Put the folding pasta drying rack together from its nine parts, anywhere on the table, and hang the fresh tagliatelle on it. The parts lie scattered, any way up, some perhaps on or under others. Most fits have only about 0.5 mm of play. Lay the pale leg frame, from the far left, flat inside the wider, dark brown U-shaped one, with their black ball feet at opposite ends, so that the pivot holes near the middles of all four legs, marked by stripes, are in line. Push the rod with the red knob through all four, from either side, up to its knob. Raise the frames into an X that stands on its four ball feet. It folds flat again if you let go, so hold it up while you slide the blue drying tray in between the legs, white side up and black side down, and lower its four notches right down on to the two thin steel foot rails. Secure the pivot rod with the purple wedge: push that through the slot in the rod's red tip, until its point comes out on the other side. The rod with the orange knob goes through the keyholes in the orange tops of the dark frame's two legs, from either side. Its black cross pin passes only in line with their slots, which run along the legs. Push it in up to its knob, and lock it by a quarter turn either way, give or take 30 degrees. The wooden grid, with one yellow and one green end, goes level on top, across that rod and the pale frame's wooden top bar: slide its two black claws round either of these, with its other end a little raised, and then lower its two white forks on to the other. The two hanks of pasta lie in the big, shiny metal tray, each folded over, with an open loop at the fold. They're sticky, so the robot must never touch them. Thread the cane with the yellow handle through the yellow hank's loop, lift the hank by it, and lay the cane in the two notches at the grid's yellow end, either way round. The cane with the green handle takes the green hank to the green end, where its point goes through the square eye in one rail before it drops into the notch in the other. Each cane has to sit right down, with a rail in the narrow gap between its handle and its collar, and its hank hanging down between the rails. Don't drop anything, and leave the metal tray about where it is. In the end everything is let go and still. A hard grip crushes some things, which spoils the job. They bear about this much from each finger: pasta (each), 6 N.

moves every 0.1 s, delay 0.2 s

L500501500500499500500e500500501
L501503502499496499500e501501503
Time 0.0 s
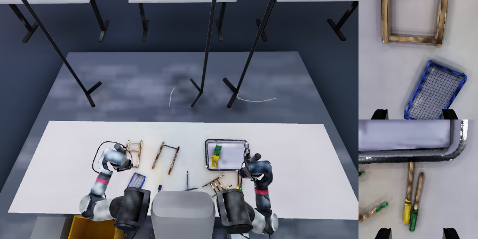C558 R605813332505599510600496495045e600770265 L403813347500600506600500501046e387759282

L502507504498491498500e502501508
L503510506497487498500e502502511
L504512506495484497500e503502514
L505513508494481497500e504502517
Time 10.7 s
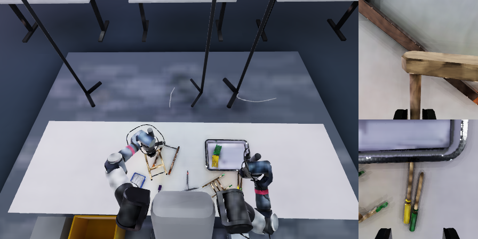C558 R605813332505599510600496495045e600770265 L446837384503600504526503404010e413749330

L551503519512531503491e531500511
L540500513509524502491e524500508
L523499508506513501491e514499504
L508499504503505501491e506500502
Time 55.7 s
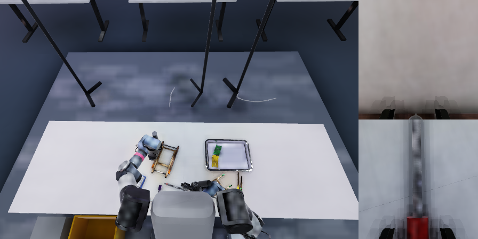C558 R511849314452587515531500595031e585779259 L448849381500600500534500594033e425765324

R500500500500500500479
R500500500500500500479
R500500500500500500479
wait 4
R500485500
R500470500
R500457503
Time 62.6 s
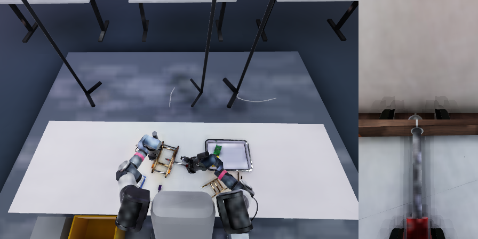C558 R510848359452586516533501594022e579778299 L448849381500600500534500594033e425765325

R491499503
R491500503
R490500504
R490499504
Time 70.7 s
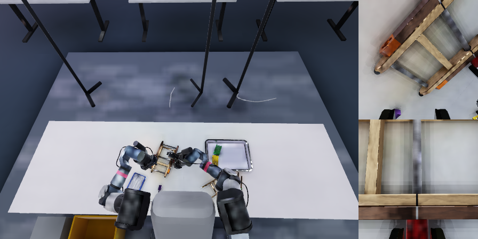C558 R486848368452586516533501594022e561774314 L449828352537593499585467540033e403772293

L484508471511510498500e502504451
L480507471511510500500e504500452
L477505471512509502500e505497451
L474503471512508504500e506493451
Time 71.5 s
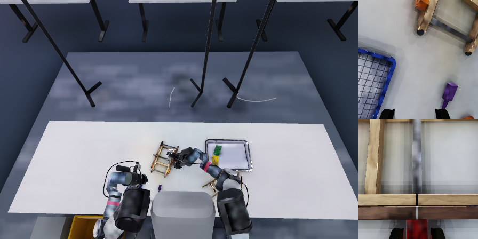C558 R486848368452586516533501594022e561774314 L432833328538591516592461498033e405772253

L470494470507508511500e510482464
L471492471505508511500e510481467
L472491473504508511500e510481471
L474491475504508511500e510481474
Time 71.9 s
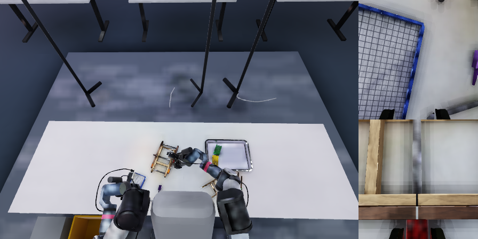C558 R486848368452586516533501594022e561774314 L420831315528593522595476482033e408765238

L476490477503507511500e510481477
L479490480502506510500e508483481
L483491484501505508500e507486485
L486493487501504506500e506489489
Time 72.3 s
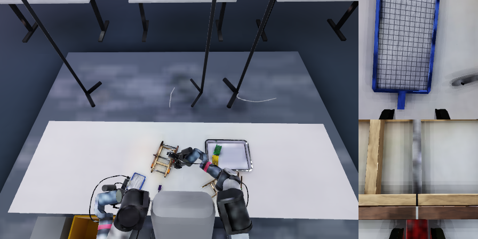C558 R486848368452586516533501594022e561774314 L410828305516596524595491469033e412757228

L490494491501504505500e505492492
L494496494500502503500e503495495
L497498499e502498498
hold
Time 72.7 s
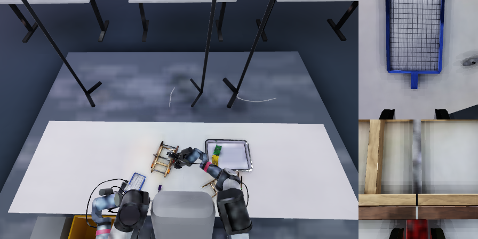C558 R486848368452586516533501594022e561774314 L405825300510597524593499464033e414753224

hold
hold
hold
hold
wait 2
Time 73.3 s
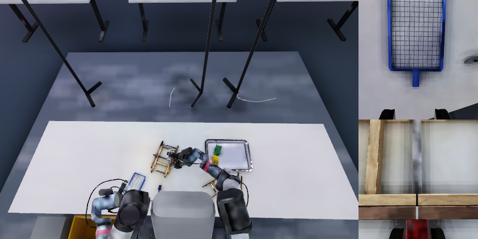C558 R486848368452586516533501594022e561774314 L404825300510597524593500463033e414753223

L500506500501500500496
L501512500
L501515500
L501515501
L501516500
L501516500
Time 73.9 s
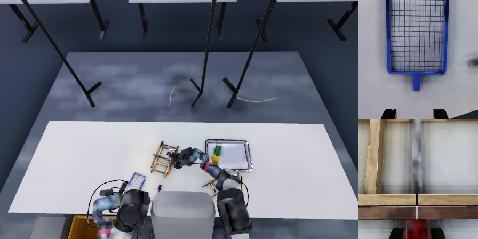C558 R486848368452586516533501594022e561774314 L404829301509596525593501463030e415755224

L501515500
L501510500
L501510500500501500500
L501512501
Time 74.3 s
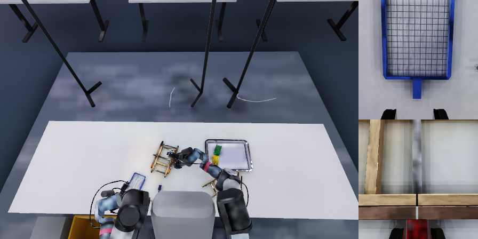C558 R486848368452586516533501594022e561774314 L404835301509596525593500463030e416757225

L502513500
L501512500
L501511500
L501510501e496500503
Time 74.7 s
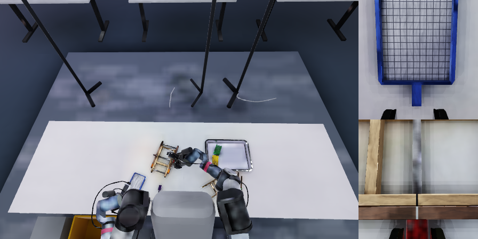C558 R486848368452586516533501594022e561774314 L405839301509596525593501462030e417759226

L501509500e495500502
L500508499
L500507500
L500505500
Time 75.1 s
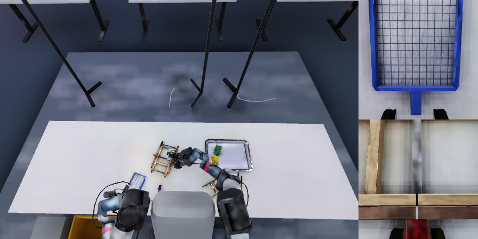C558 R486848368452586516533501594022e561774314 L405843301509596525593501462030e416760227

L500505500
L501505500
L501505500
L501505500
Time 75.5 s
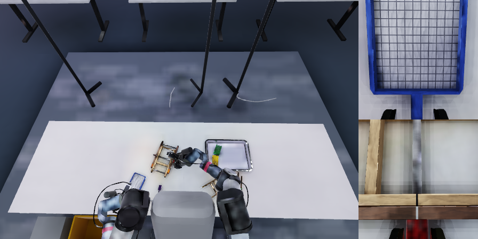C558 R486848368452586516533501594022e561774314 L405845302509596525593501462030e416760228

L500505500
L501505500
L501504499
L501504499
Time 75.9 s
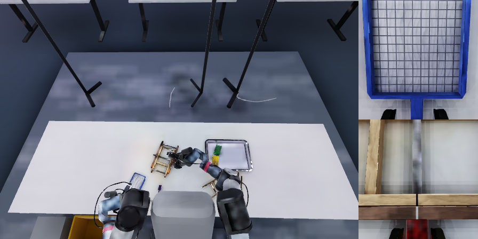C558 R486848368452586516533501594022e561774314 L405846302509596525593501462030e416761228

L500504499
L500504500e495498501
L501503500e495498501
L500503499
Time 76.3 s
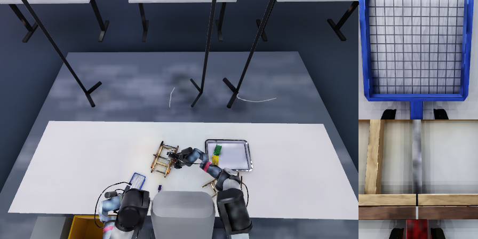C558 R486848368452586516533501594022e561774314 L405847302509596525593501462030e417762229

L500504499
L500504499
L500503500
L500503499
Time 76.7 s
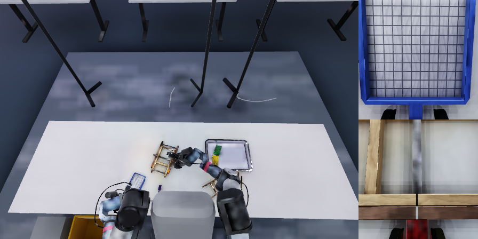C558 R486848368452586516533501594022e561774314 L405848302509596525593501462030e416761229

L500503499
L500503500
L500502500
hold
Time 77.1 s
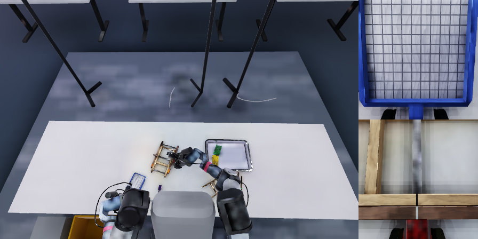C558 R486848368452586516533501594022e561774314 L405849302509596525593501462030e416762229

hold
hold
L501501499500500500470
L501500499500500500470
L500500500500500500484
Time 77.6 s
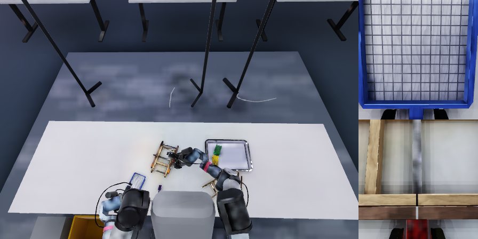C558 R486848368452586516533501594022e561774314 L405850302509596525593501462023e416762229

L500500500500500500489
L500500500500500500489
L500500500500500500489
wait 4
L500483500
L500466500
L499452502
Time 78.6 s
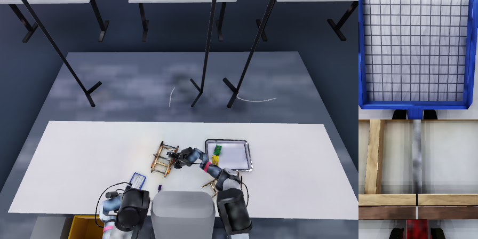C558 R486848368452586516533501594022e561774314 L405849302509596524593501462012e415761229

L499446501
L499467501
L500490501
hold
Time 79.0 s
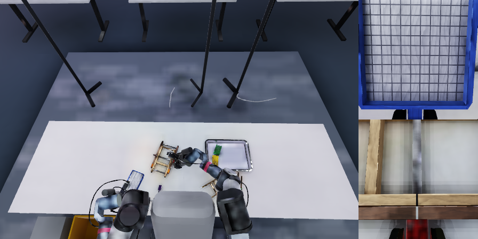C558 R486848368452586516533501594022e561774314 L405831302509596525593501462012e413754225

hold
hold
R499489500
R499477500
R498471502
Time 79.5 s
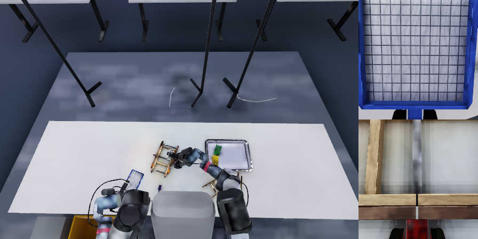C558 R485848367452586516533501594022e561774315 L405830302509596525593501462012e412753225

R499471504501500499490
R499471504
R498470504
R499470503
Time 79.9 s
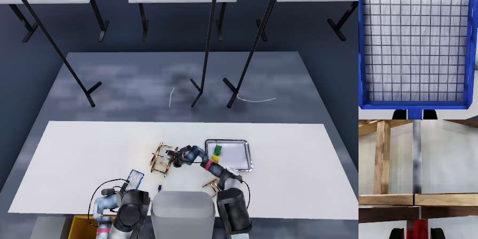C558 R485837367453587515533501594022e564772316 L405830302509596525593501462012e412753225

R499471503
R503481505
R506491507500499500490
R509496507
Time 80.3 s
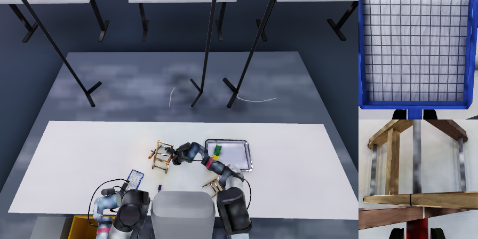C558 R484827368453587516533501594022e566770319 L405830302509596525593501462012e412753225

R508497507500499500490
R507497506
R506497505501499500490
R505497504
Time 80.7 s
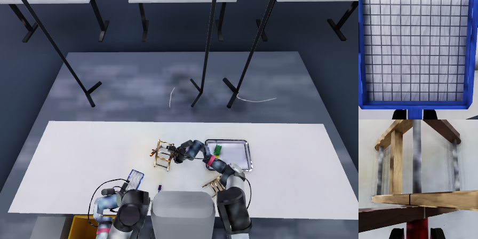C558 R487825370452587514531501595022e568768320 L405830302509596525593501462012e412753225

R504498504
R504498504
R505499505500499500490
R505499505
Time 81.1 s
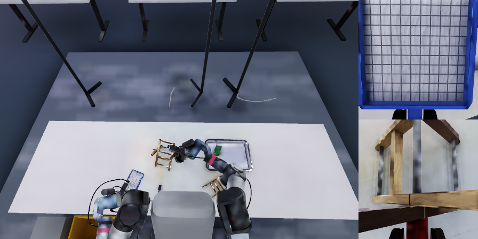C558 R489825371452587514530501595022e569768320 L405830302509596525593501462012e412753225

R504498505
R504498504
R504499504
R503499503
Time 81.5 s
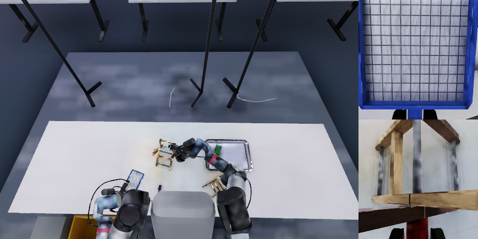C558 R490825372452587514529501596022e569767321 L405830302509596525593501462012e412753225

R503499503
R503499503500499500490
R503499503
R503498503
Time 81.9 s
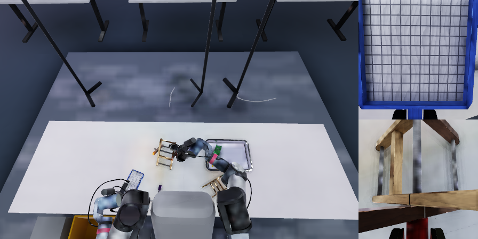C558 R491825372452587514529501596022e570767321 L405830302509596525593501462012e412753225

R503499503
R503499504
R503499504
R503498503
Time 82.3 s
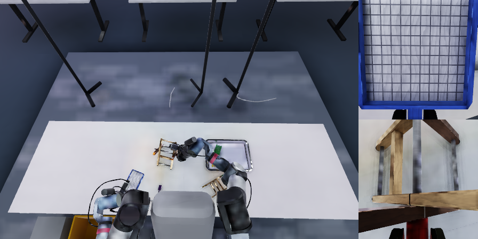C558 R492825373452587513528501596022e570767321 L405830302509596525593501462012e412753225

R503498503
R503499503500499501490
R502499502
R502499502
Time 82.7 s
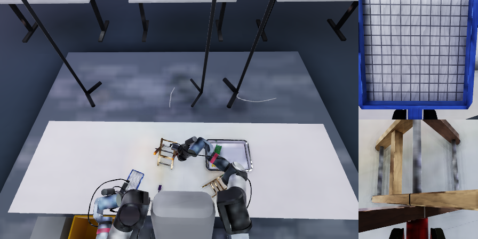C558 R493825373452587513528501596022e571766321 L405830302509596525593501462012e412753225

R501499502
R501498502
R501498502
R501499502
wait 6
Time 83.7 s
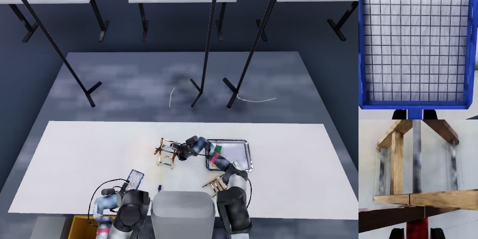C558 R493824374452587513527501596022e571766321 L405830302509596525593501462012e412754225

L502501501e499501501
L510504504499500498490e498505505
L522508507497500496490e496510510
L531511511496500495490e494515515
L539512513495500495490e493518519
L544511514494500496490e493520523
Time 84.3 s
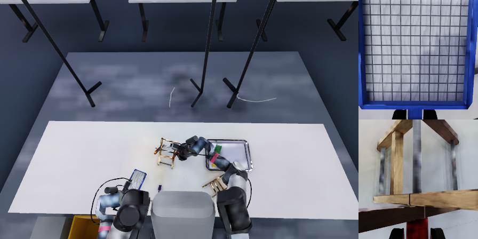C558 R493824374452587513527501596022e571766321 L411832304513597522593495464012e411756227

L547509514494501497490e493521526
L547507514495501498490e494521528
L545504513496501500490e494520530
L541501511496500502490e494518532
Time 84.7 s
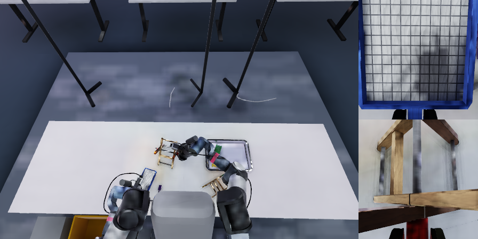C558 R493824374452587513527501596022e571766321 L430836308518597513593487467012e409764237

L536499510497500504490e495517533
L530498509499500505490e496514532
L525497508501499506490e496511530
L519496508502499506490e497509528
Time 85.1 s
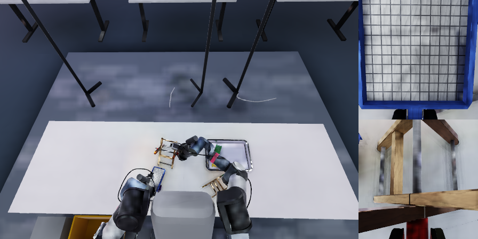C558 R493824374452587513527501596022e571766321 L446837312515599507595488470012e407772250

L515495507502499505490e498507525
L510495506503499505490e499505521
L507496505503499504490e499504515
L504498503502500503490e500502510
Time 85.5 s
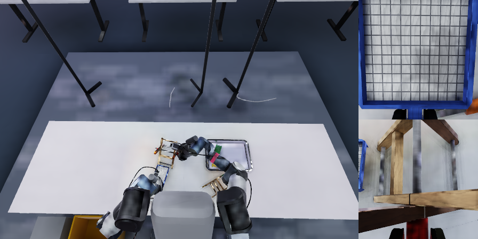C558 R493824374452587513527501596022e571766321 L453835314507599509596496473012e406775260

L501499502e500501505
hold
L499500502
L499500502
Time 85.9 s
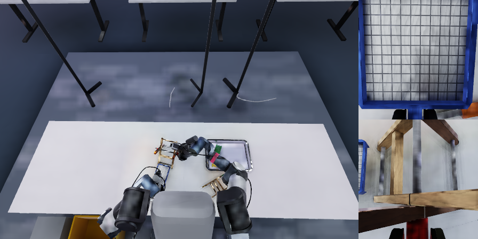C558 R493824374452587513527501596022e571766321 L455835315503599511596500473012e406776264

hold
hold
hold
hold
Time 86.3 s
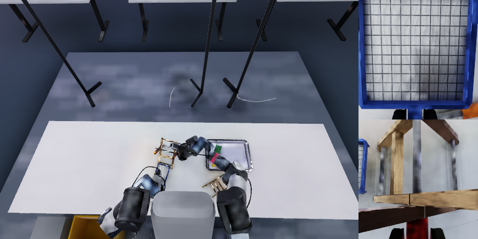C558 R493824374452587513527501596022e571766321 L455835315503599512596500473012e406776264

R500499500 L502502504501500499490
R500498500 L504504509502500498490
L504505512503500498490
L504505513503500499490
L504505513503500499490
L505504514503500499490
